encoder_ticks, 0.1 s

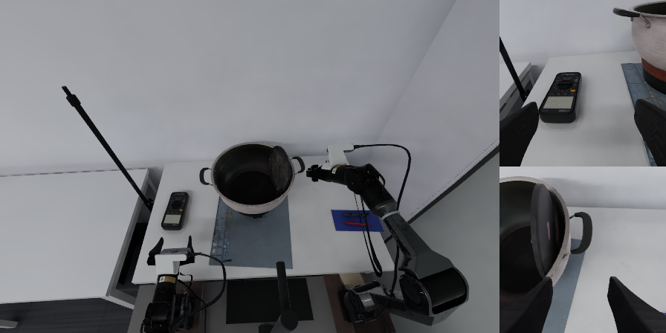R joints 14 76 -73 3 46 7, 360 -196 291, 69 20 -70, 14 -98 -14, 50. L joints 0 0 1 5 16 -4, 181 308 157, 98 5 -21, 4 -100 -7, 88. Camera -122 44 891, 65 0 -76, -3 -100 -2
2208,2913,1215,2086,2571,2127,50,2046,2053,2056,2107,2226,1997,88

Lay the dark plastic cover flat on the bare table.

2246,2983,1123,2094,2617,2142,50,2046,2053,2056,2107,2226,1997,88
